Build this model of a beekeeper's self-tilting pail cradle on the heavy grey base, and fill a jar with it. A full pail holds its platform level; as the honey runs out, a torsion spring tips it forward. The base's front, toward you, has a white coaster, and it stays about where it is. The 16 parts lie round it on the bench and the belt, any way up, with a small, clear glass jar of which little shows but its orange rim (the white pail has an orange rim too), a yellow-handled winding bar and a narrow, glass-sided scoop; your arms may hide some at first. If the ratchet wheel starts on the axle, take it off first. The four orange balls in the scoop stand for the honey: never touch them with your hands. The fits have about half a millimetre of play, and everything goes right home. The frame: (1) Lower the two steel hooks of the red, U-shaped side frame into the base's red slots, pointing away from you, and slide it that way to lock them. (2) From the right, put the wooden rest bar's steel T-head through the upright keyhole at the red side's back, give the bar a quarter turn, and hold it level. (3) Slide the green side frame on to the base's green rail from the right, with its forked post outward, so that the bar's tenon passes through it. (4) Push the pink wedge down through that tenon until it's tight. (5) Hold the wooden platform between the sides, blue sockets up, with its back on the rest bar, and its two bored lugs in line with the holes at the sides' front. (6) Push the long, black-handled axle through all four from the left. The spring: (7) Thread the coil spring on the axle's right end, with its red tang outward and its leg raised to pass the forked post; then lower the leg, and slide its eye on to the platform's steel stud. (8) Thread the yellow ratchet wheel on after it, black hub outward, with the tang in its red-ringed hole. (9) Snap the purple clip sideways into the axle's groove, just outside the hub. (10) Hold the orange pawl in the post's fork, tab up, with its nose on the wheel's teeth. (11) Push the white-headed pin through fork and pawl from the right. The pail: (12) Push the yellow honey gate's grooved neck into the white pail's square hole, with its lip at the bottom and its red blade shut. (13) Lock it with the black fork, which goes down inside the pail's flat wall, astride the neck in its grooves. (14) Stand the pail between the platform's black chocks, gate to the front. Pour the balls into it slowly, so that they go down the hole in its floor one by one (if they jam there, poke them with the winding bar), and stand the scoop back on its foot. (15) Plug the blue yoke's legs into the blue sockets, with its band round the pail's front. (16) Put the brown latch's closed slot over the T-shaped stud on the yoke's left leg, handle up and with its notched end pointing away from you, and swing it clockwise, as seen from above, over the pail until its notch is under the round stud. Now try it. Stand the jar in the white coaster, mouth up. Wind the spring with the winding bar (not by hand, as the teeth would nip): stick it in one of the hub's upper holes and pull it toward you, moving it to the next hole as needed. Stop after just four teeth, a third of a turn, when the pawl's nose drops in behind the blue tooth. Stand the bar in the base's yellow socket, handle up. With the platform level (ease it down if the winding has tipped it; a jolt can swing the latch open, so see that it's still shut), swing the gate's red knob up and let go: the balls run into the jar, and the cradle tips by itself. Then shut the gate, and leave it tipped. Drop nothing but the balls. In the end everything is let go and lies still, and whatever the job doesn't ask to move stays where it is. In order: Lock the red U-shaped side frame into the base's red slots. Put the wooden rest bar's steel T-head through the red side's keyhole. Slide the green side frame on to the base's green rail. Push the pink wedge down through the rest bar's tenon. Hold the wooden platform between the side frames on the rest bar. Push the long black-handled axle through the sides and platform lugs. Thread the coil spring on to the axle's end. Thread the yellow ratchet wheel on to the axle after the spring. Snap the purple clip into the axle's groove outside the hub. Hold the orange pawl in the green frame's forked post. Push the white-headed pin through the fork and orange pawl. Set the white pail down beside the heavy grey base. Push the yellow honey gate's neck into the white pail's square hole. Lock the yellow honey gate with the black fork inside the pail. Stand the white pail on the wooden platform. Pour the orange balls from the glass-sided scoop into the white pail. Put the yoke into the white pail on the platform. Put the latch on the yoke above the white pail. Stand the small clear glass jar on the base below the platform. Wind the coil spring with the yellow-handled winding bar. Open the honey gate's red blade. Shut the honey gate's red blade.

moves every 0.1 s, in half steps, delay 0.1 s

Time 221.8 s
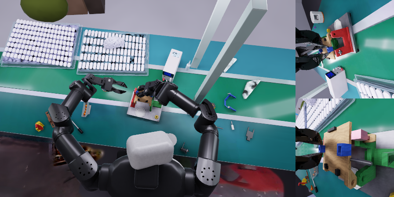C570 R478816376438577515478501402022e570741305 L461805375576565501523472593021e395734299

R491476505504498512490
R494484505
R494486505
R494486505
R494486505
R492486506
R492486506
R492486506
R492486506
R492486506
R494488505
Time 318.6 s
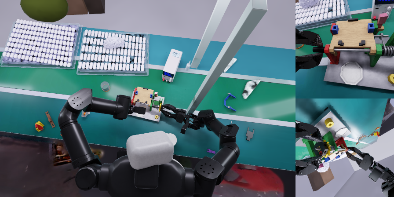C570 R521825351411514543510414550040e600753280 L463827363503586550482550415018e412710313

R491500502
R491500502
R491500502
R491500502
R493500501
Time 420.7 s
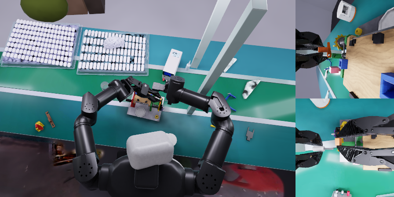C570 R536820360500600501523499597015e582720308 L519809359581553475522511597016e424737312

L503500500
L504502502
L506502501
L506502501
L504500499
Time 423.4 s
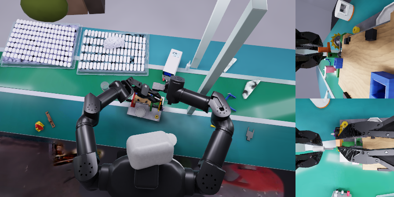C570 R536820360500600501523499597015e582720308 L520813360581553475522511597016e426739311

L503506497
L503502497
hold
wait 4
R500500497501502502490
R499500496501504504490
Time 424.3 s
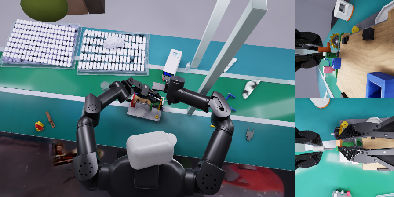C570 R535820360500600501523499597015e582720308 L520814359581553475522511597016e427740311

R497500497
R496500501
R493500501
R494500499
hold
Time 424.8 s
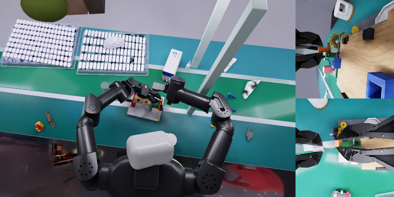C570 R534820360498600501524499597015e582721308 L520814359581553475522511597016e427740311

hold
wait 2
R497500503
R494500502
R493500501
R494500499
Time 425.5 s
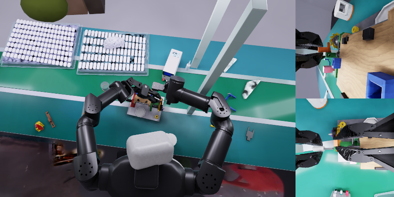C570 R533820360498600501525499597015e581721308 L520814359581553475522511597016e427740311

R494500502
R496500501
R494500502
R493500501
R493500501
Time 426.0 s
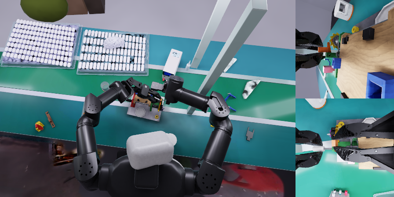C570 R532820361498600501525499597015e580721308 L520814359581553475522511597016e427740311

R496502501
R494502502
R494500502
R494502502
R494502502
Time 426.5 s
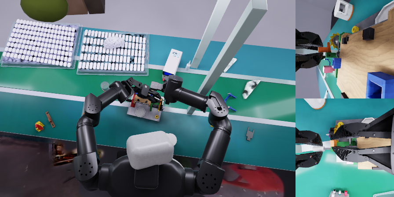C570 R532820361499600501525500597015e579721309 L520814359581553475522511597016e427740311

R494500502
R494500502
hold
R496500501
R494500502
R491500502
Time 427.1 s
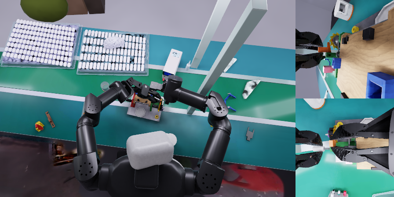C570 R531820361498600501525500597015e579721309 L520814359581553475522511597016e427740311

R488500504
R485500504
R484500505
R485500504
R485498504
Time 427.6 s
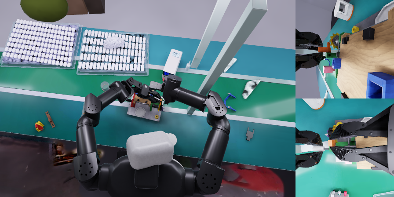C570 R531820361499600500526500597015e578721309 L520814359581553475522511597016e427740311

R485498504
R487498503
R487498503
R487498503
R487498503
R487498503
R487498503
R487498503
R487498503
R487498503
R487498503
R490498503
R493498501 L500498500
R496498501
R497498500 L502498499
L501498502
R496498501 L503500503
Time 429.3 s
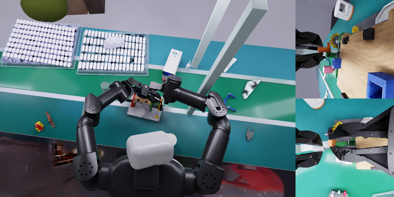C570 R531820361499600501525499597015e578721309 L520814359581553475523511597016e427740311

R496498501
R496498501 L501502502
R496498501 L500504500
R496498501 L500504500
R496498501 L500504497
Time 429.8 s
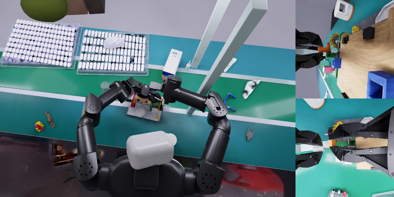C570 R531820361499600501525499597015e578721309 L520814359581553475523511597016e427740311

R496498501e495488504 L499502496
R496498501e495488504 L500500497
R496498501 L499498498
R496498501
R496498501 L500498500
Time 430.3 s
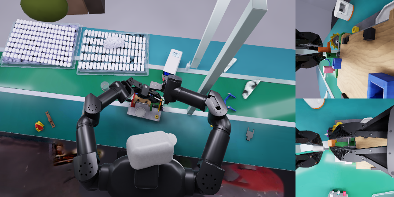C570 R530820361498600501525500597015e578720309 L520814359581553475522511597016e426740311

L498500501
L498502501
hold
hold
hold
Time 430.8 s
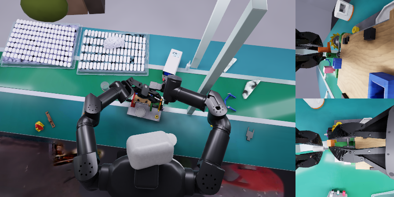C570 R530820361498600501525499597015e578720309 L520813359581553475523511597016e427740311

hold
R496498501
R494500502
R491500502
R494500502
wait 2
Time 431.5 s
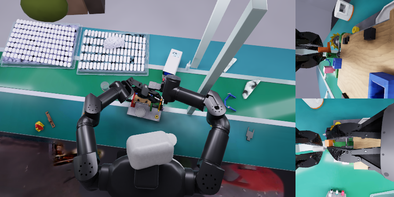C570 R529820361498600501524499597015e577720310 L520813359581553475523511597016e427740311

hold
R497500500
R494500502
R491500502
R494500502
R493500501
R490500503
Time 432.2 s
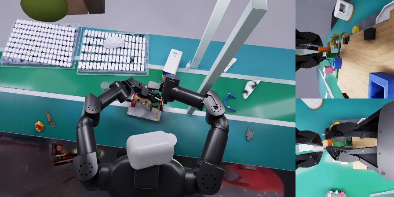C570 R528820362499600501525500597015e575720310 L520813359581553475523511597016e427740311

R487500503
R485500504
R483500504
R480500504
R478500505
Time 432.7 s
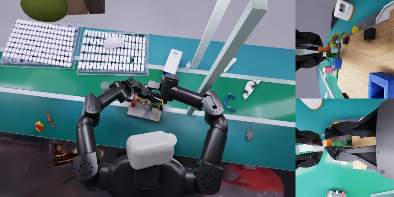C570 R528820362500600500526500597015e574720310 L520813359581553475523511597016e427740311

R477500506
R477500506
R478500505
R478500505503496503490
R478500505503496503490
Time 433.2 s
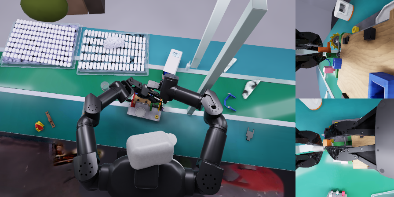C570 R528820362500600500527500596015e573720311 L520813359581553475523511597016e427740311

R478500505503496503490
R478500505503494503490
R478500505503494503490
R478500505504494505490
R478500505504496505490
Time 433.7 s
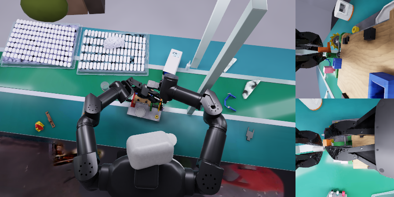C570 R528820362500600499527501596015e573720311 L520813359581553475523511597016e427740311

R478500505504496505490
R478500505503496503490
R478500505503494503490
R478500505503494503490
R483500504504494505490 L500502500
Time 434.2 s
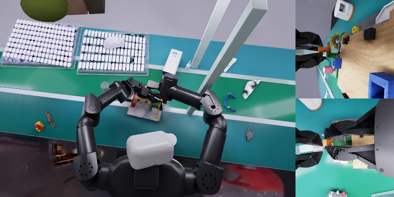C570 R528820362500600499527501596015e573720311 L520813359581553475523511597016e427740311

R487500503504494505490 L500500500
R490500500503496503490
R493500501
R494500499 L500500500
R497500500 L500498500
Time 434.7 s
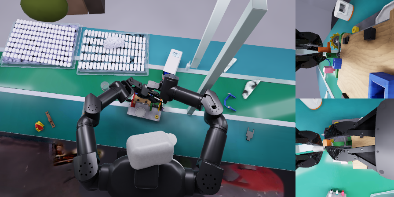C570 R528820362500600500526500597015e574720310 L520813359581553475523511597016e427740311

L501500502
R494500499 L501500504
R494500499 L501502504
R494500499 L500504503
R494500499 L500506500
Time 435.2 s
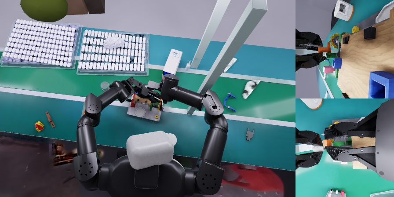C570 R528820362499600501526500597015e574720310 L520813359581553475523511597016e427740311

R494500499 L500506500
R494500499 L499504498
R494500499 L499504496
R494500499 L499502496
R494500499 L499500498
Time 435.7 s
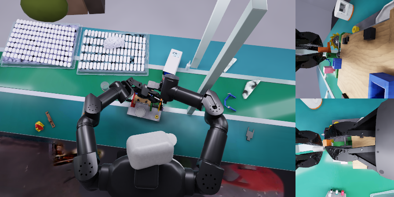C570 R528820362499600501526500597015e574720310 L520813359581553475522510597016e427740311

R494500499
R494500499 L500498500
R493500501 L500500500
R493500501e498490501 L500502500
R493500501e498490501
R493500501
R493500501
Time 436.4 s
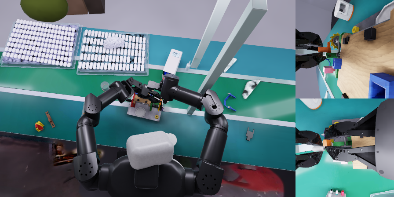C570 R528820362499600501526500597015e574719311 L520813359581553475523511597016e427740311

R493500501
R493500501
R493500501
R493500501
R493500501
R493500501
R493500501
R493500501
R493500501
R493500501
R497500500 L500500500
R499500498 L500496500
L500498503
L499500506
R497500500 L499502506
L501506504
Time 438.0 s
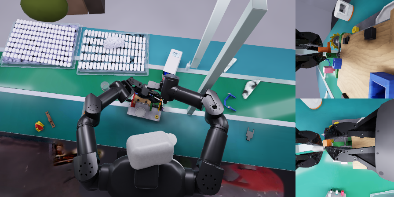C570 R528820362499600501526499597015e574719310 L520813359581553474523511597016e427740311

L500506503
L500508500
L500506497
R496500498 L498504494
R494500499 L498502494
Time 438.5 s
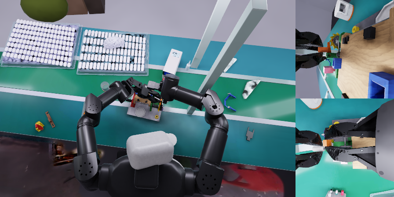C570 R528820362499600501526499597015e574719310 L520814359581553475523510597016e427740311

R496500501 L499498496
R496500501 L499498498
R496500501 L500496503
R496500501 L500500503
R496500501 L500502503
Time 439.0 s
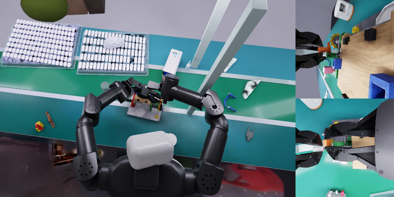C570 R528820362499600501526500597015e574719310 L520813359581553475523511597015e426740311

R496500501
R496500501
R496500501
R496500501
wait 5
R500500500
R503500497
R506500498
R507500497
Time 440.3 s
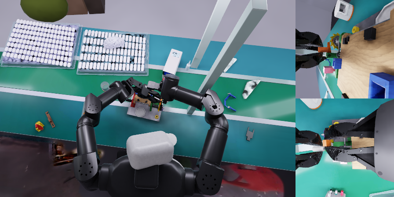C570 R527820362499600501525499597015e575719310 L520813359581553475523511597015e427740311

R510500497
R513500497
R516500497
R517500496
R520500496
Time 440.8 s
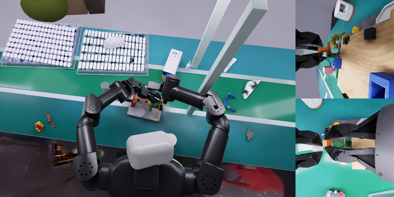C570 R527819362498600501524499597015e576719310 L520813359581553475523511597015e427740311

R522502495
R523502494
R522502495
R520502496
R517504496
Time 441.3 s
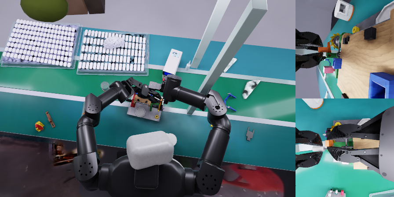C570 R529819361497600502524499597015e577718310 L520813359581553475523511597015e427740311

R517504496
R516504497
R516504497
R516504497
R516504497
R516504497
R516504497
R510504497
R506502498
R504502499
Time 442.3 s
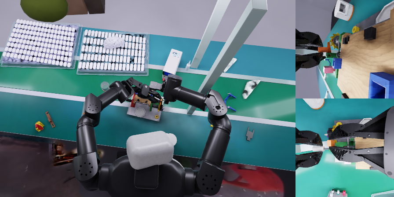C570 R530819361498600501525500597015e578718310 L520813359581553475523511597015e427740311

R504502499
R504502499
R504504499
R504504499
R504504499
R504504499
R504504499
R504502499
R504502499
hold
hold
hold
L499502498
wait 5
R498502501
R496502501501500502490
R494502502
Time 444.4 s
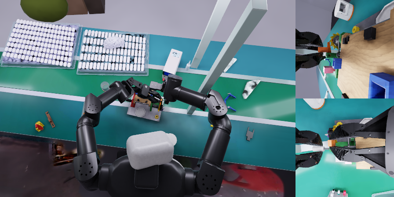C570 R531819361498600501525499597015e578718310 L520814359581553475523511597015e427740311

R490500503
R487500503
R485500504
R485498504
R485496504
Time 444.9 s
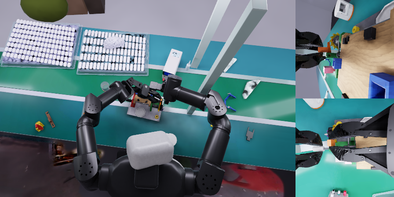C570 R530820361499600501526499597015e577719310 L520814359581553475523511597015e427740311

R487496503
R487496503
R487496503
R487496503
R487496503
R490496503
R490496503
R490496503
R490496503
R490496503
R490496503
R490496503
R490496503
R490496503
R490496503
R494496502 L499500498
R496496501 L499498498
R498496501
R498496501 L500498500
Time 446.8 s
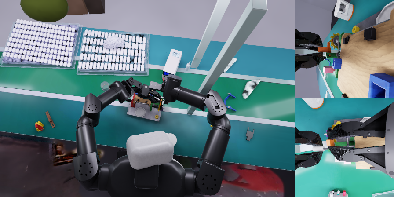C570 R530820361499600501525499597015e577719310 L520814359581553475522511597015e426740311

R497496503 L500500503
R496496501 L500502503
R496496501 L500504503
R496496501 L500504500
R496496501 L499504498
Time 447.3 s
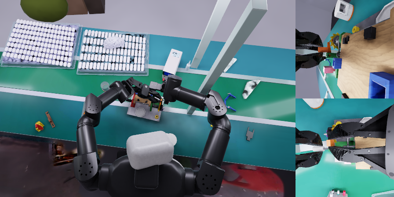C570 R530820361498600501525499597015e577719310 L520814359581553475523511597015e427740311

R496496501 L499504496
R496496501 L499502496
R496496501 L499500496
R496496501 L499500496
R496496501 L499498498
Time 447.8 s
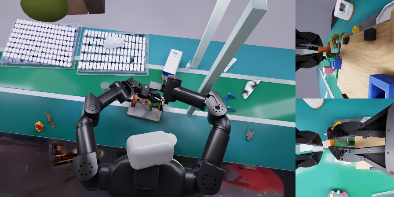C570 R530820361498600501525499597015e577719310 L520814359581553476522511597015e426740311

R496496501
R497496503 L500500500
R497498503 L500502500
R497498503
R497498503
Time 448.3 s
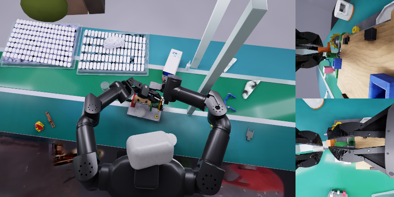C570 R530820361498600501525499597015e577719310 L520813359581553475523511597015e426740311

R497498503
R497498503
R497498503
R497498503
R497498503
R497498503
R497498503
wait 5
R494498502
R493498503
R494498502
R494498502
R494498502
R494498502
R496498501
R496500501
R496500501
R496498501
R496498501
R496500501
R496500501
R496500501
R496500501
R491500502
R488500502
R484500503
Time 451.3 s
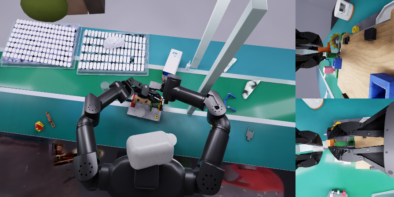C570 R530820361499600501526500597015e576719310 L520814359581553475522511597015e426740311

R484500503
R483500504
R478500505
R477500506
R474500506501496504490
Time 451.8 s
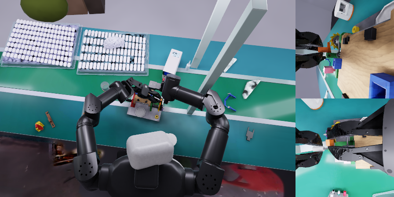C570 R529820362499600500527500596015e575719310 L520813359581553475522511597015e426740311

R480500504
R496502501
R496504501
R493504501
R493504501
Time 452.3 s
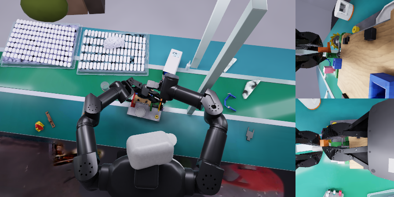C570 R526819362498600500526500597014e573719311 L520813359581553475522511597015e427740311

R493504501
R493504501
R493504501
R493504501
R494504499
R493504501
R493504501
R493504501
R493504501
R494504499
R494504499
R493504501
R493504501503498500514 L499502498500502500514
R493504501503498500509 L499502498500502500509
R496504501501498502507 L500502497500500500507
R498506494
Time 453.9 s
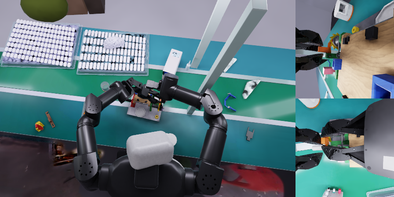C570 R525819364498600502525499597022e573719311 L520814359581553475523511597022e427740311

R497506493
R497506493
R497506493
R499496493 L494488505
R499488493 L488476507
R499482493 L485470510
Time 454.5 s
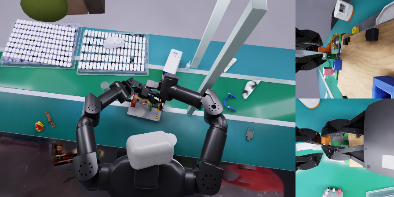C570 R524817364497600502524499597022e573718311 L519812359581553474523511597023e426739311

R507484492 L484468513
R511486491 L483468514
R514490489 L481472515
R517496489496504495500 L484482515
R520500489496504495500 L486494511
